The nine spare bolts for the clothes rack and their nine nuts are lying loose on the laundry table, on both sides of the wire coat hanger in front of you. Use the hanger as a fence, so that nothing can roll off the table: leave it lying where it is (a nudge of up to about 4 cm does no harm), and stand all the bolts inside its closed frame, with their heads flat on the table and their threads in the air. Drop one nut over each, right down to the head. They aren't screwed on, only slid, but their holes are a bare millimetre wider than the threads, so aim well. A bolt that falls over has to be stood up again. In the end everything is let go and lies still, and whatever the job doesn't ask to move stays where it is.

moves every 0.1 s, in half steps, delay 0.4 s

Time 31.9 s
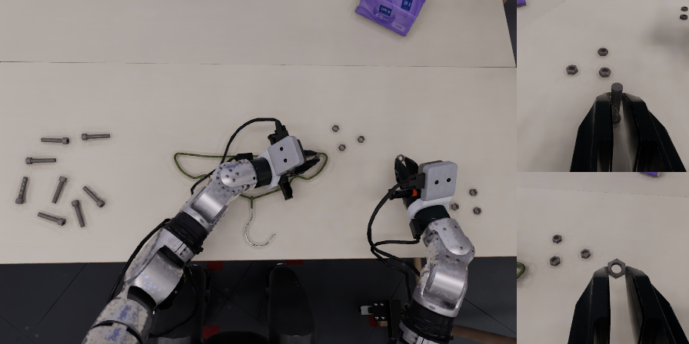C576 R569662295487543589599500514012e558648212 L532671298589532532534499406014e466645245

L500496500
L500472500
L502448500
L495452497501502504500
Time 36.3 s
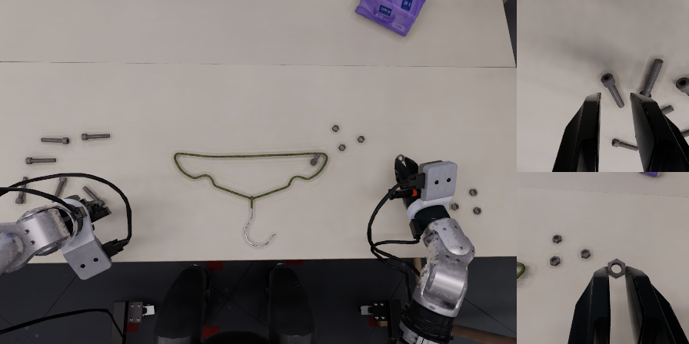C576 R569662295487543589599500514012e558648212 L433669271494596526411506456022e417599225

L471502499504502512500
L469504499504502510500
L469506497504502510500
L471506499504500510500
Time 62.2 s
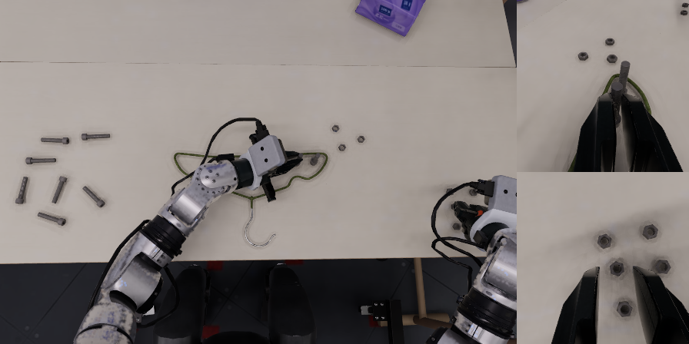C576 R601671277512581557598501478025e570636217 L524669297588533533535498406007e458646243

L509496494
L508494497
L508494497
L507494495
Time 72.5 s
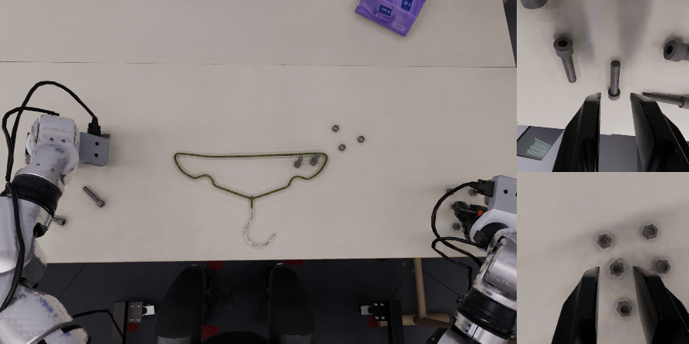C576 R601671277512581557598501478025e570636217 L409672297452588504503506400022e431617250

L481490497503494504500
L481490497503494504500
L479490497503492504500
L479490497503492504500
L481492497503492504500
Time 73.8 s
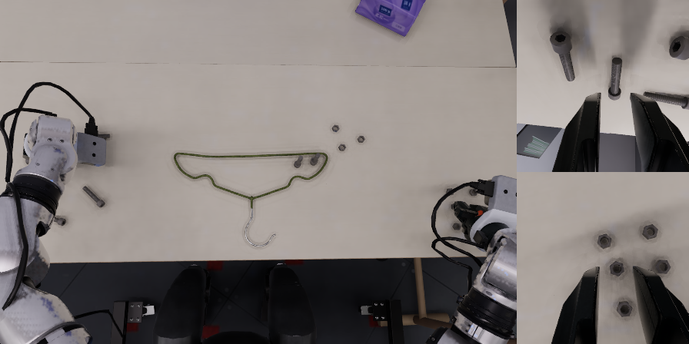C576 R601671277512581557598501478025e570636217 L407673297451587504504507400022e432618250

L487498496
L485496494502494502500
L487496496
L487496496
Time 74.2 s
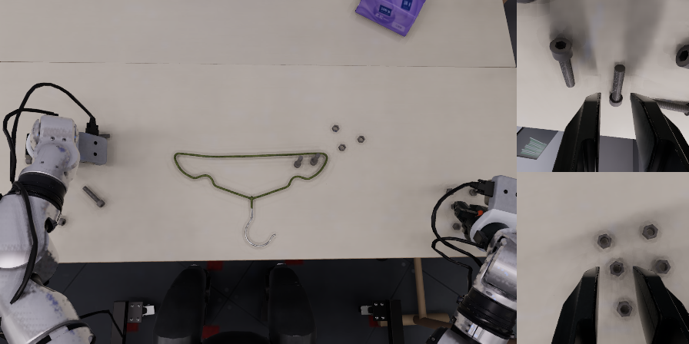C576 R601671277512581557598501478025e570636217 L407675297451587503505507400022e434619251

L489496498
L489496498
L489496496
L489496498
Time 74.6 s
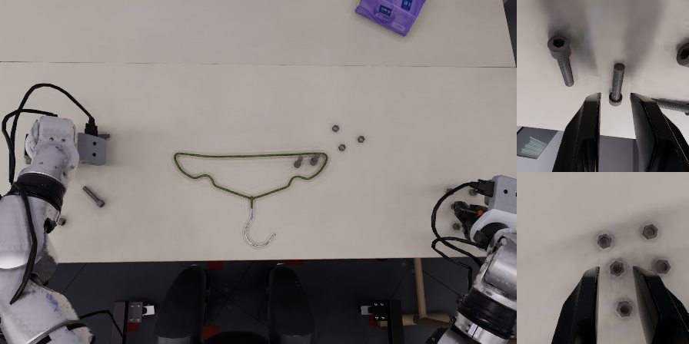C576 R601671277512581557598501478025e570636217 L406675297451587504506507400022e433619251

L489496498
L489496498
L489496498
L489496498
L489496498
L491498497
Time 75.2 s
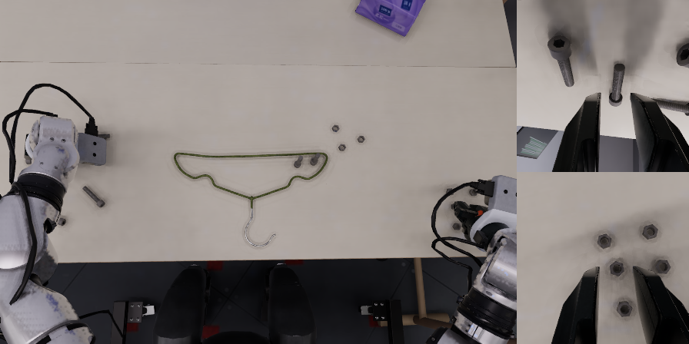C576 R601671277512581557598501478025e570636217 L406675297451587504505507400022e433619251

L494498499
L496498499
L496498499
hold
L502506500
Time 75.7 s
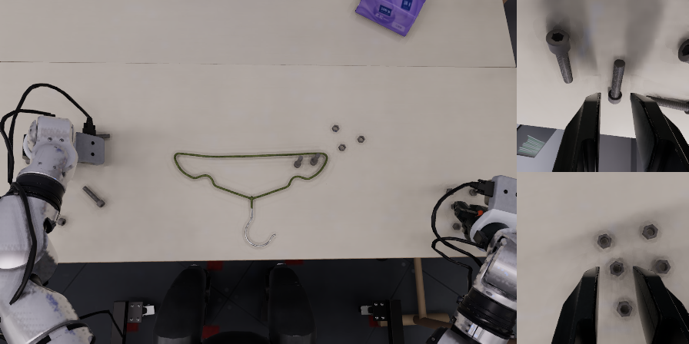C576 R601671277512581557598501478025e570636217 L406675297450587503507508401022e433619251

L504510499
L506514501
L506516499
L506518499
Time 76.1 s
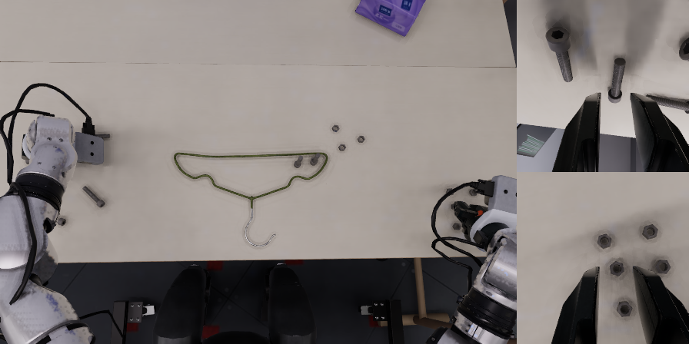C576 R601671277512581557598501478025e570636217 L405675297450587503507508401022e434619251

L504516499
L502510500
L498504498
L497502496
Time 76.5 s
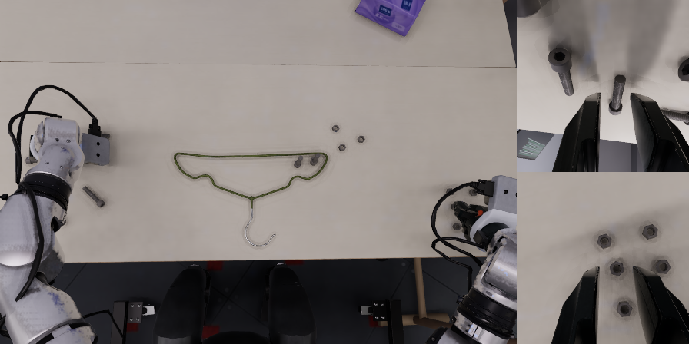C576 R601671277512581557598501478025e570636217 L407678297451587504507508401022e435621251

L497502496
L500502498498500500478
L497502496498500500478
L497502496498500500490
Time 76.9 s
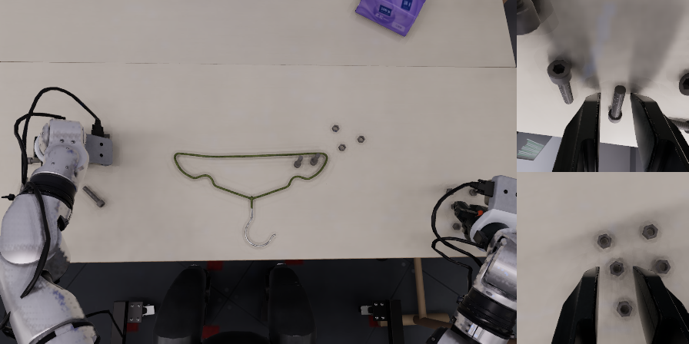C576 R601671277512581557598501478025e570636217 L408679298450587504507508401022e436622252

L498502498498500500494
L498500498498500502494
L498500498498500502494
L500476498
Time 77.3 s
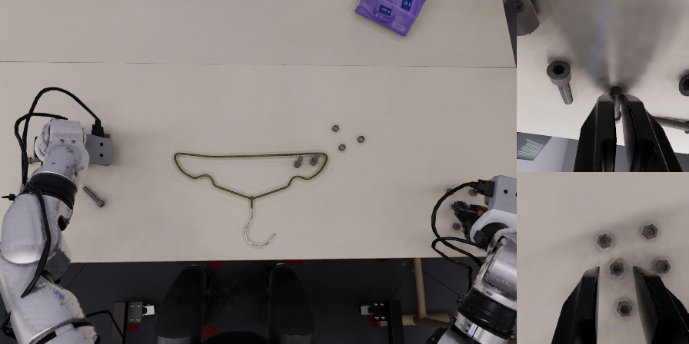C576 R601671277512581557598501478025e570636217 L408679298450587503508508401006e436622252

L500454498
L502458500
L505480503
L502494502
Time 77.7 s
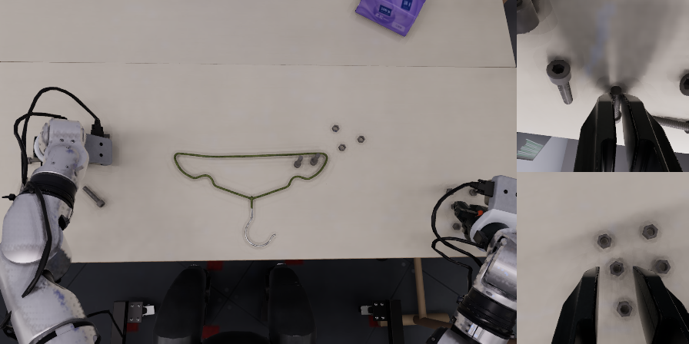C576 R601671277512581557598501478025e570636217 L408679297450587503508508401006e436621252

L498494502
L496494503
L496494503
L496494503
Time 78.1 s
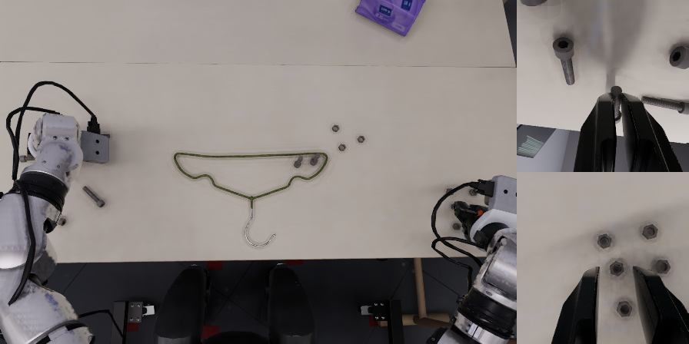C576 R601671277512581557598501478025e570636217 L408674297451587502508507401006e433618251

L496494503
L496494503
L496494503
L498496502
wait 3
L516490499501500494494
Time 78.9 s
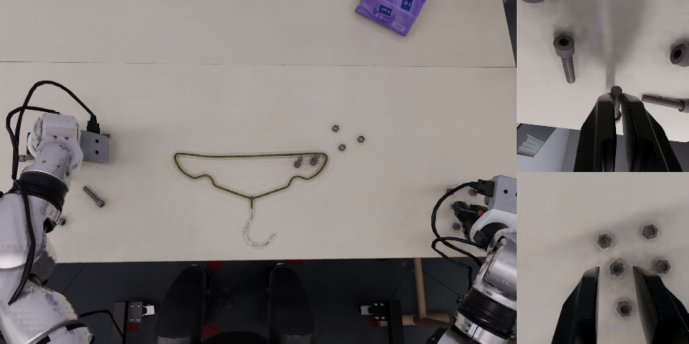C576 R601671277512581557598501478025e570636217 L408674297450587502508507401006e433618251

L530482497502500488494
L554480497504498477494
L575484498507498468494
L585488498506496465494
L586488496506496463494
L586490494506496463494
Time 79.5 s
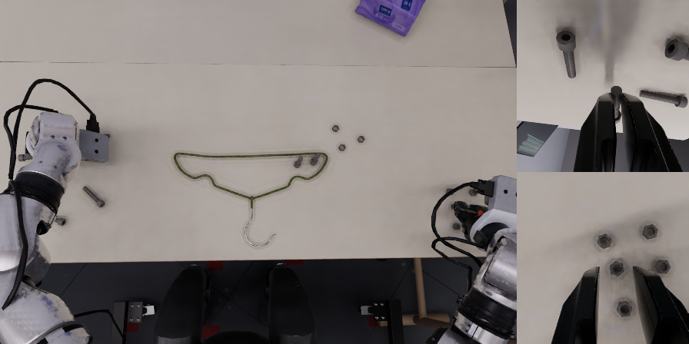C576 R601671277512581557598501478025e570636217 L410671297453588503508507401006e432617250

L586488494506498465494
L586492494504498465494
L586492494504498463494
L584492493506496463494
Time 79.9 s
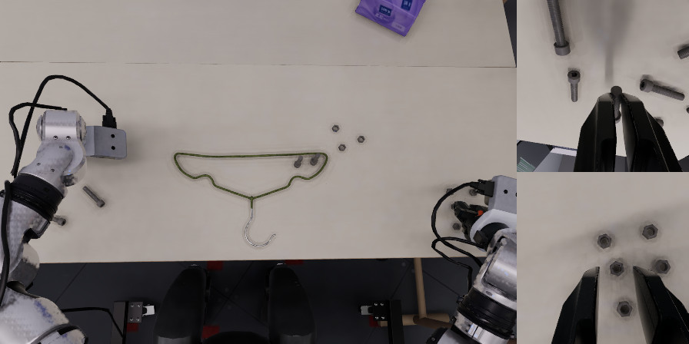C576 R601671277512581557598501478025e570636217 L422669296469595505512509401006e430614249

L586492494506496463494
L586490494506496463494
L586488496506496463494
L586488494506498463494
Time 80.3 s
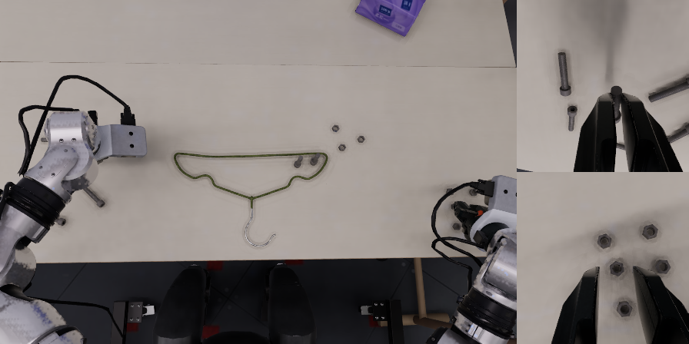C576 R601671277512581557598501478025e570636217 L435667295488599508515510402006e429614248

L588488496506498463494
L586486496506498463494
L586486496506498463494
L586486494506498465494
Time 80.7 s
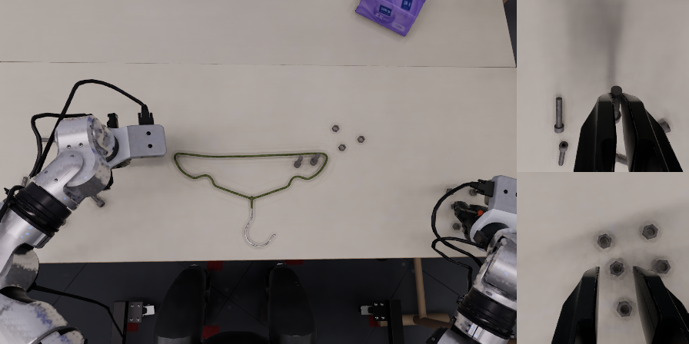C576 R601671277512581557598501478025e570636217 L448666294507599511520509402006e429616247

L586486494508498464494
L586486494508498462494
L584484495508496462494
L585482497506496463494
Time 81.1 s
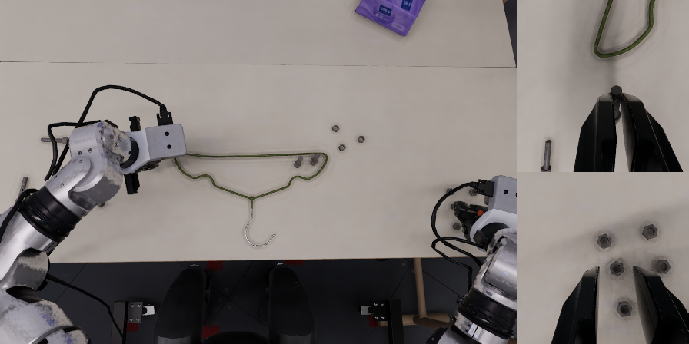C576 R601671277512581557598501478025e570636217 L462665293526596514524508403006e430619247

L583482497506498465494
L580484495506498465494
L580486493508498464494
L582486493508498462494
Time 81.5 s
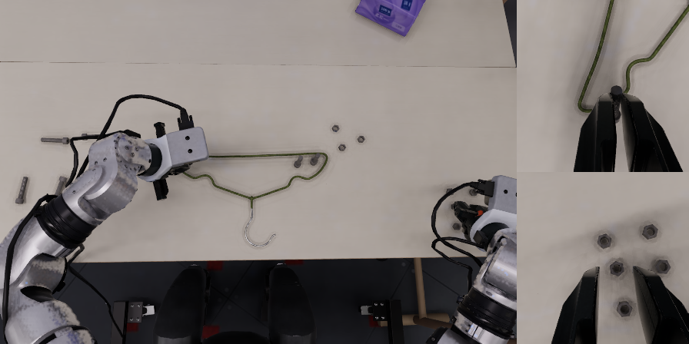C576 R601671277512581557598501478025e570636217 L476664292544588518527507404006e432625247

L582486495508498462494
L583488497508498462494
L580490495508498464494
L552492498506498475494
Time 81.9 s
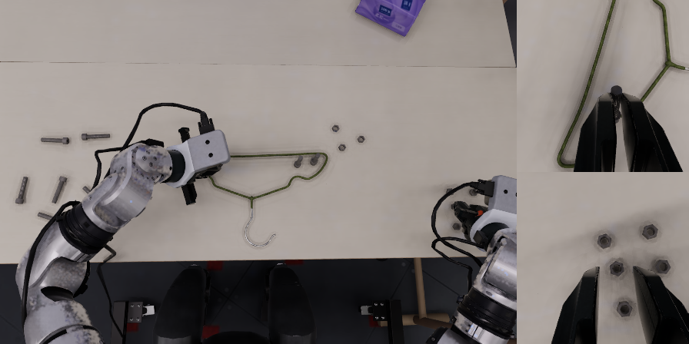C576 R601671277512581557598501478025e570636217 L489664291559578522530504405006e437633246

L546494497504498477494
L544498497504498477494
L552500494504500477494
L534496497503500483494
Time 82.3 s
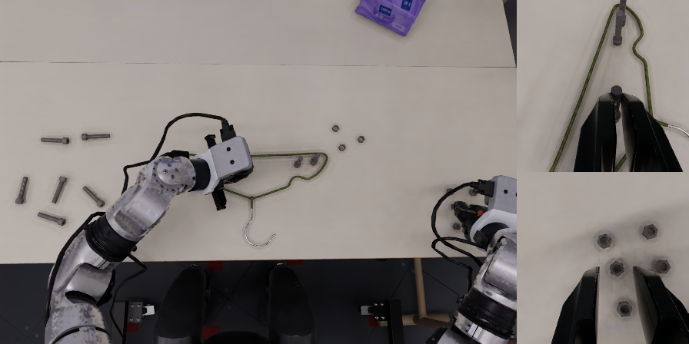C576 R601671277512581557598501478025e570636217 L502664290572564525532501405006e443640244

L530496497504500485494
L527500494504500485494
L531500493504500485494
L527498494502502488494e507506495
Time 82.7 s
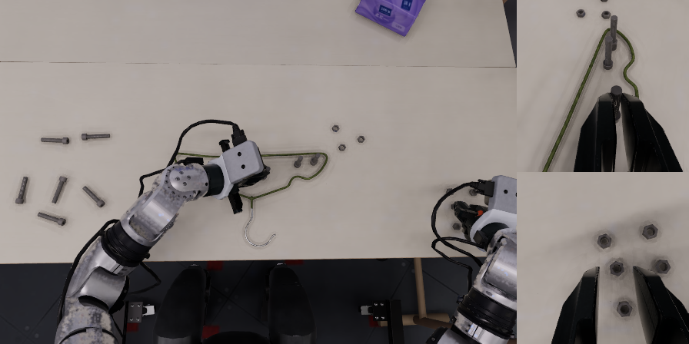C576 R601671277512581557598501478025e570636217 L509665290579555527533499406006e447644242

L525496492502502489494e506504497
L523500490500502490494
L527496492502502488494
L523500490500502488494
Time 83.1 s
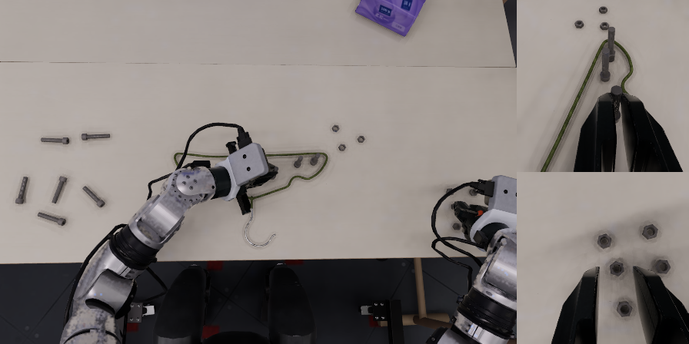C576 R601671277512581557598501478025e570636217 L513666290581550529534499406006e449646240

L517498491500502490494
L513496492501502494494
L511492492
L511492490
